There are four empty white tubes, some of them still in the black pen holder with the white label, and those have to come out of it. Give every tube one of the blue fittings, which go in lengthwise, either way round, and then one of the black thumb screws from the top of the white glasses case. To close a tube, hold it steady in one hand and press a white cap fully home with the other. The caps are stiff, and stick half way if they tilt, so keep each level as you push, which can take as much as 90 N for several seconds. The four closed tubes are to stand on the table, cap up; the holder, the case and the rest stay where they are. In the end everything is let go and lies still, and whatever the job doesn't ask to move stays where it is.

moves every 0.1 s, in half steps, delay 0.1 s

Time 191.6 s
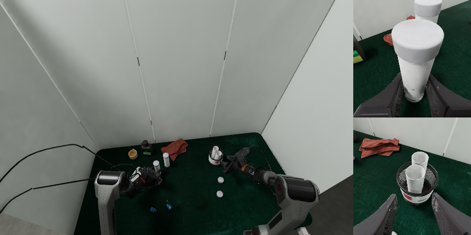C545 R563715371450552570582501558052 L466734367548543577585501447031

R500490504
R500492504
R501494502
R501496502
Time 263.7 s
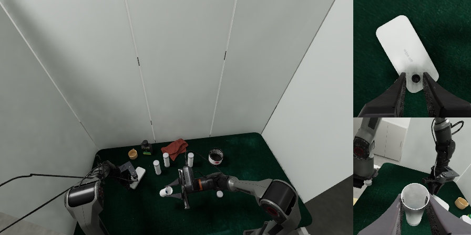C545 R482687315403521490484469594031 L427733349527594520560500420024

L502510495
L502510495
L502510495
L503508496498498501475
L501504497498498501475
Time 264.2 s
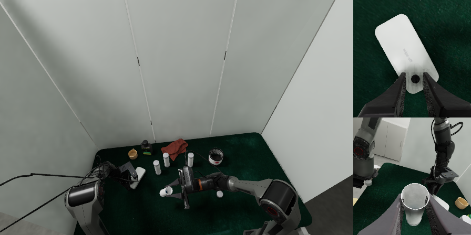C545 R482687315403521490484469594031 L427734348527594520561500421017

L502502499498500501489
hold
hold
hold
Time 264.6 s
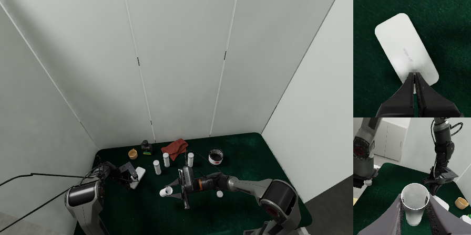C545 R482687315403521490484469594031 L427734348527594520562499422002

L505472497
L511444495501502502498
L531418482504506503498
L550400475508510503498
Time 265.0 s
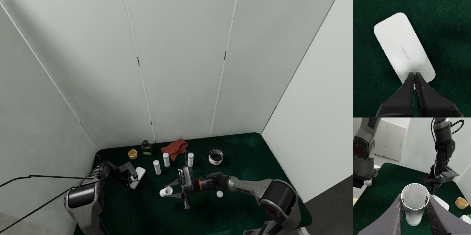C545 R482687315403521490484469594031 L428731347526595519562499422002

L569398460510514502498
L582404445508516503498
L585410437510518502498
L585410437513518503498
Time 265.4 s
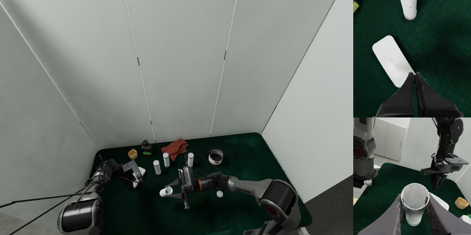C545 R482687315403521490484469594031 L438715341525594523556505418002

L585410437517520503498
L585410437519520502498
L582412436520522499498
L582412436520524499498
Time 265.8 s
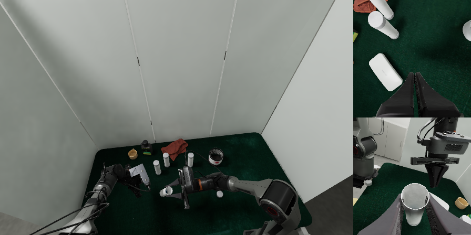C545 R482687315403521490484469594031 L452701332527592529547514413002

L582412436521526496498
L583410438520528494498
L582404440521528492498
L581400443522528491498
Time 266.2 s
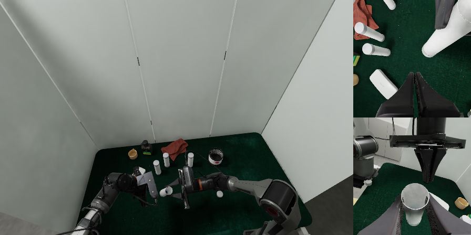C545 R482687315403521490484469594031 L466688321533589533533522408002

L578400438520528487498
L575400435518528486498
L549428455512518489498
L522456477508510494498
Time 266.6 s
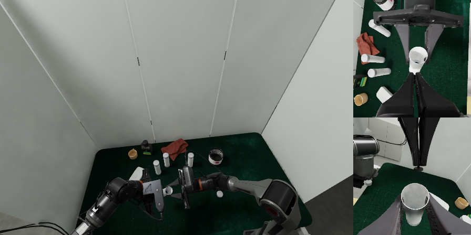C545 R482687315403521490484469594031 L479675312543584534519529406002

L504476491505504497498
L500482496
L503482496505502497498
L503480496505500497498
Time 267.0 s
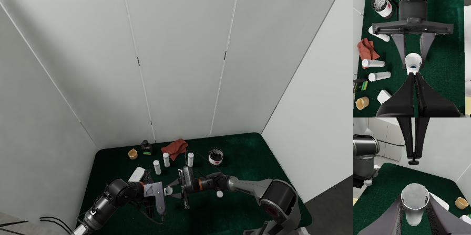C545 R482687315403521490484469594031 L481673310544583534517530406002

L501484497
L500490500
L500496500
hold
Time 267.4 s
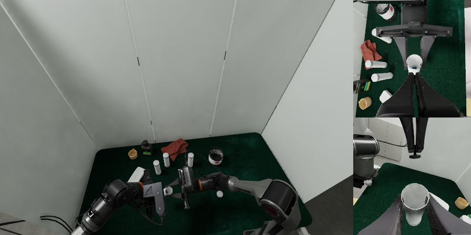C545 R482687315403521490484469594031 L481671310545582536517532407002

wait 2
L526512507499502498498
L551522517
L552534523
L543540527501498497498
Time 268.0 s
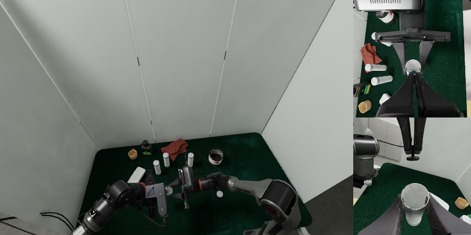C545 R482687315403521490484469594031 L486672311547581536516532407002

L521544523
L506542517
L501534511
L501524506
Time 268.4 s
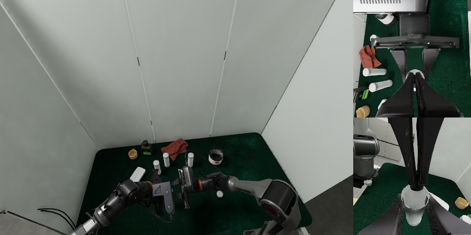C545 R482687315403521490484469594031 L488676313547580537517533407002

L501518506
L500516504
L500516504
L500516504
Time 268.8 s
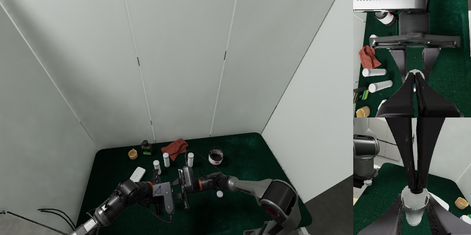C545 R482687315403521490484469594031 L488677313547580537516533407002

L502514504496500500518
L501508502497500499518
L501504502500500500512
hold
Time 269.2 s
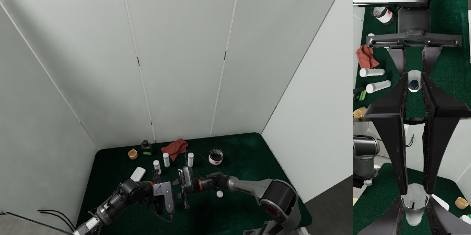C545 R482687315403521490484469594031 L488679314547581535517531406018

hold
hold
R521518510498502496490
R542538517497504495490
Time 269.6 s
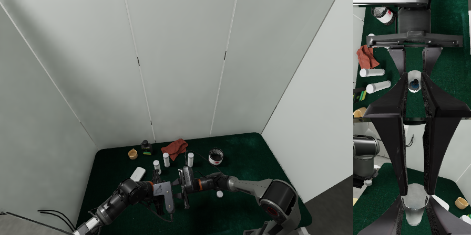C545 R483688315403521491484469594031 L488679314547581536517531407018

R549544518496504493490
R560544512493510490490 L505516506507498501500
R569542508489514488490 L514534513513496500500
R577542506487516484490 L521546519518496500500
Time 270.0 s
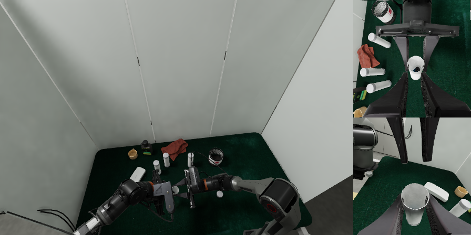C545 R491694318403525494487474596031 L488680314546580537518533407018

R558524504492512488490 L517534516515498499500
R561526505490516489490 L522530513516500496500
R568532506486520487490 L526530511518502495500
R581538508486524485490 L532536510520504494500
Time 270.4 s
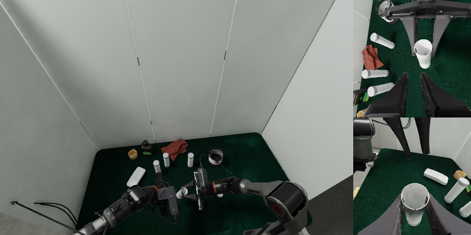C545 R503700318405532502496482598031 L492688317546576546519542411018

R556528505489516488490 L524524508515504495500
R556528505489518488490 L528526506514506493540
R565532505486524487490 L533530503512508489540
R571534507486526487490 L537534502514510488528
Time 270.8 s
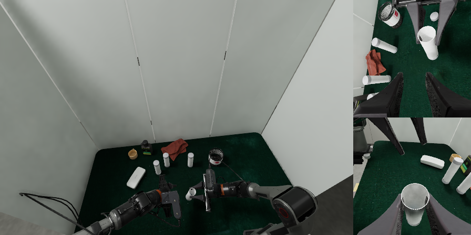C545 R512704319408538508504488599031 L495693318548572550519548414043

R572542506485528488490 L544546502510514484509
R572546506483528488490 L553554502508516480500
R567542504484526490490 L551552503505516479500
R548556502491520491490 L551552503495516473500
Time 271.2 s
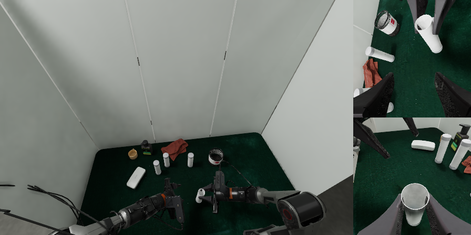C545 R525711320413545520522498598031 L502704319557565550517551415061

R533572499495512494490 L553554502487518471500
R520564499497508495490 L543544501486514476500
R511534503 L542542499480512474500
R504510503 L544544502477512472500
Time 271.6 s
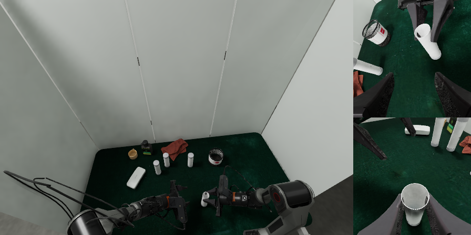C545 R529720320416548523526500596031 L509712319568560542516544411061

R504506500 L532528502482508478500
R503506496 L534522501481510476500
R503506496 L535518507481508476500
R503506496 L529514508483508480500
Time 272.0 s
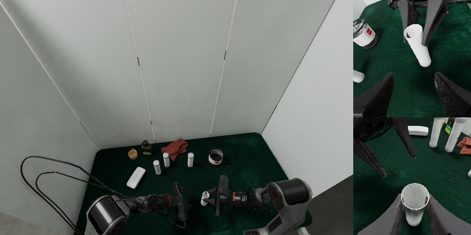C545 R529721321416548524527499596031 L514721319578556529516527405061

R503506496 L525512505483508480500
R503506496 L522512504481506480500
R503504496 L521512505482506482500
R503504496 L518506504487504484500
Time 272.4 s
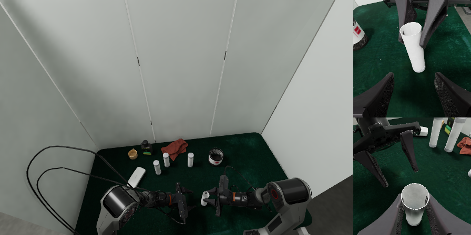C545 R529721321415547525527499596031 L517725318583552520515514402061

R504504498 L513502504488504486500
R502504499 L513502503488504486500
L511504503488504486500
L511506503488504486500
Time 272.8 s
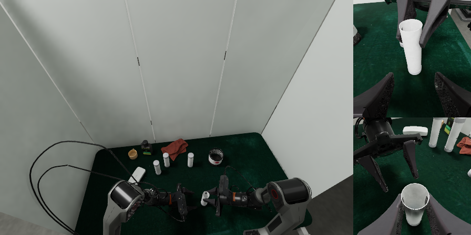C545 R529721321415547525528499596031 L518727318586548515514506401061

L509504504489504488500
L510498506494504492500
L508492507499502494500
L506490508
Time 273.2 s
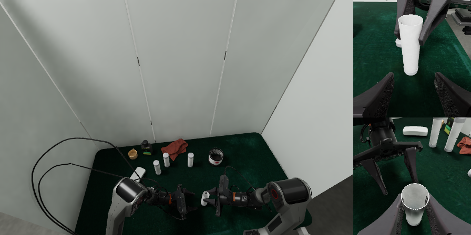C545 R529721321415547525528499596031 L519729318589545510512499401061

L504490507
L504492507
L504494507
L503496505
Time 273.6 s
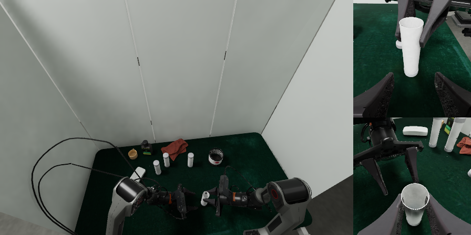C545 R529721321415547525528499596031 L519728318589544510512499401061

L502498504
hold
hold
hold
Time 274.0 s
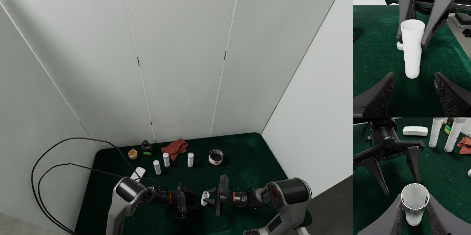C545 R529721321415547525528499596031 L519728318590543511512500401061

R502502499500500500526 L520506503
R500500500500500500526 L540514509
R500500500500500500522 L555520510
R495486503505498504505 L557524507
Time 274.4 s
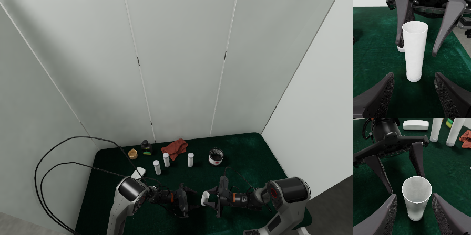C545 R530723320417551524528501596053 L523729320590542510511501401061

R510458502506500508500 L547524505
R528436497507500510500 L540524504
R527424486510504506500 L531520504
R515424477512506501500 L526518502
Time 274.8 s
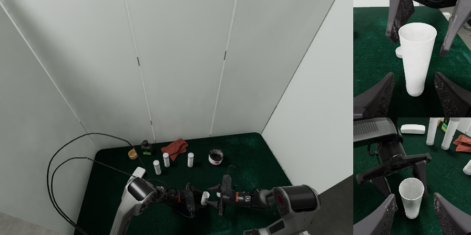C545 R533718320417549527530499596056 L531732321590542510511501401061

R495420478513514507500 L514512502
R484416486512520514500 L507508501
R484436490509516513500 L502506499
R492438506504524521500 L502504499
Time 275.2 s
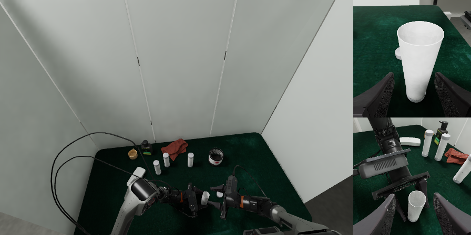C545 R533705317417543535536493593056 L533733321590542510511501401061

R501436515499532525500 L501504497
R507430523496536531500 L501504497
R514432527493538535500
R520438526490538537500 L500500500498500501460
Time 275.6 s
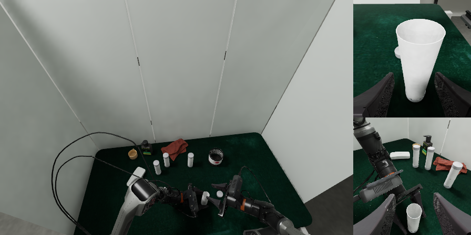C545 R533696319419534549552499586056 L533734321590543511512500401061

R523442524490536537500 L500500500500500500460
R528446524488534538500 L500500500500500500460
R530448523486532539500 L500498500500500500469
R532452519486530539505 L500498500500500500469
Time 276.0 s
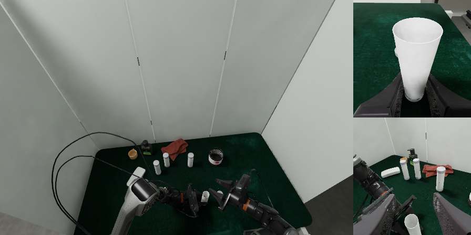C545 R538687324427522565568518571056 L533734321589544511512499401031

R534456519484530539505 L500498500500500500469
R535460516485528541500
R535462516483528542500
R535466511483526542500
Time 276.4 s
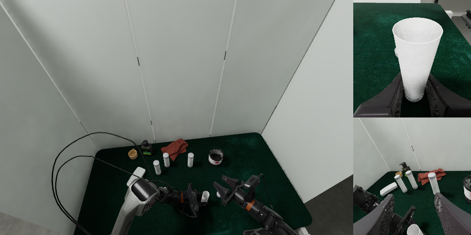C545 R543682326434514574573536558060 L533734321589544511512499401031

R534468510483524542500
R535470507482522543500
R532474506482520543500
R532478506479520542500
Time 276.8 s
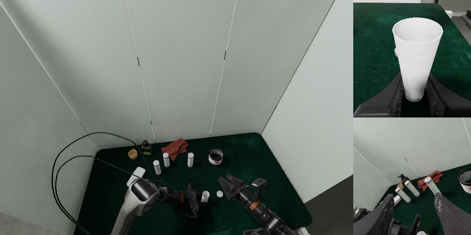C545 R549679328443509581569558543060 L533734321589544511513499401031

R530482507479518542500
R528488506475518540500
R526488507475516540500
R521494510471516535500
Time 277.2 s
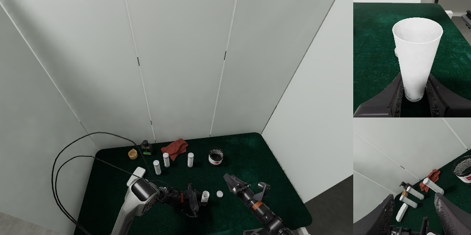C545 R554679330450510586559577525060 L533734321589544511513499401031

R517498512469516532500
R512506514465516524500
R506516517463514519500
R499528516457512508500
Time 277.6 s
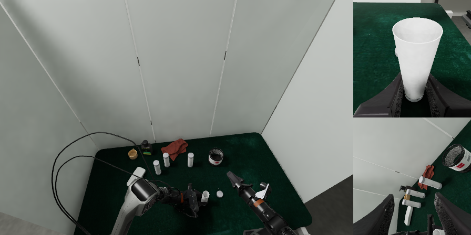C545 R557682332457521588547588502060 L533734321589544511513499401031

R493536517454508503500
R490542516456506493500
R488544517458504488500
R488544515462500483500
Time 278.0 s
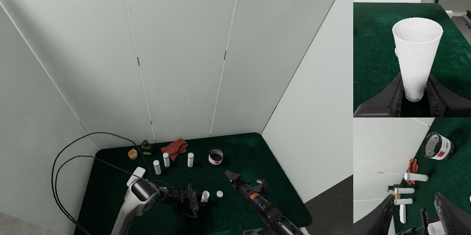C545 R557692334462547580548584473060 L533734321589544511513499401031

R487544514465496480500
R488544511466494477500
R488546511465492475500
R488546508467490474500
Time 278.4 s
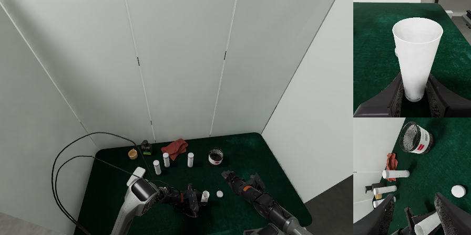C545 R556700336468566568556571457060 L533734321589544511513499401031

R488548508467488474500
R488548504467488474500
R490550503465488475500
R493550499466488477500
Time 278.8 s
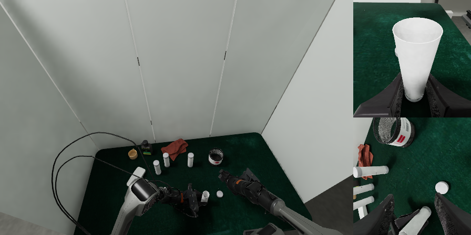C545 R555710336477583550567551447060 L533734321589544511513499401031

R494550496466486477500
R495548494464486478500
R494548492464486478500
R495530496477490485500
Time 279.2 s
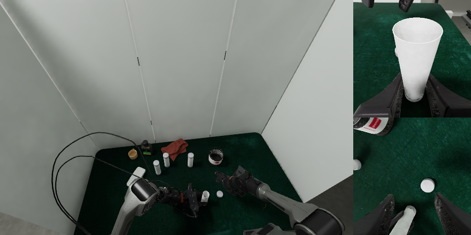C545 R555720335487595529576528442060 L533734321589544511513499401031

R495526494478490489500
R495526494478490489500
R495526494478490489500
R495516496487492491500
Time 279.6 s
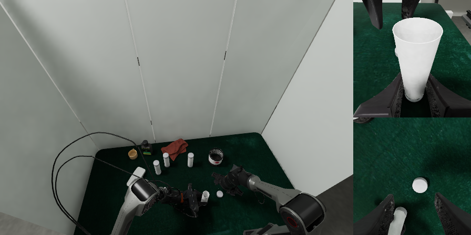C545 R555726334493599515580514442060 L533734321589544511513499401031

R495512496487494493500
R494510496490494494500
R494510496488492495500
R494510496488492495500
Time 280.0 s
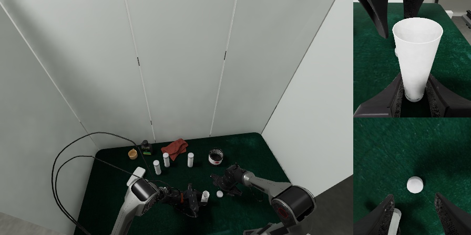C545 R555729332498600506582506443060 L533734321589544511513499401031

R495510498488492495500
R496512497488494495500
R495506498494496496500
R494500501
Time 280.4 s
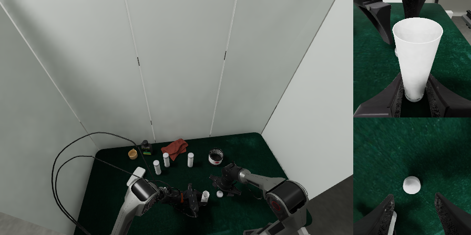C545 R556732331501600499584499445060 L533734321589544511513499401031

R493496504
R493496504
R495496503
R495494503
R495496503
R496496502
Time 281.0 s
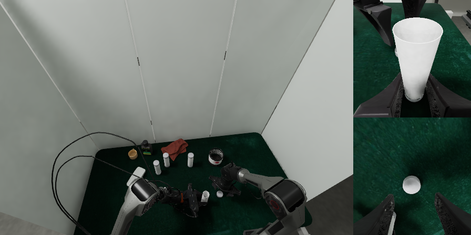C545 R555732331501600499584498446060 L533734321589544511513499401031

hold
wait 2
R498524501
R498548501
R498562501
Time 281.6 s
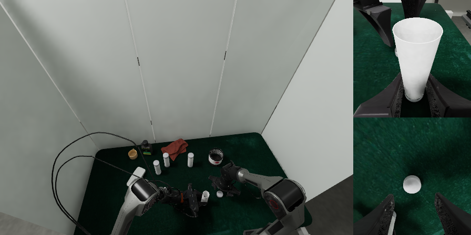C545 R555733331502600498584497446060 L533734321589544511513499401031

R498562501
R500550500
R500540500
R502524499
